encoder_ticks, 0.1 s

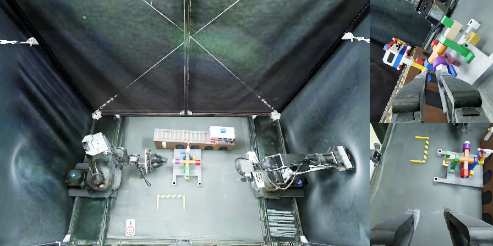R joints 6 -49 36 0 66 0, -27 -237 284, -6 59 -81, 99 12 1, 33. L joints 30 16 69 32 -85 56, 82 109 117, -4 -100 -3, -53 5 -84, 7. Camera -228 7 1228, 44 0 -90, 0 -100 0
2118,1491,2453,2046,2799,2051,33,2390,2225,2833,2413,1077,2680,7

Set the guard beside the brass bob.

2118,1491,2453,2046,2799,2051,34,2393,2215,2840,2416,1087,2668,7
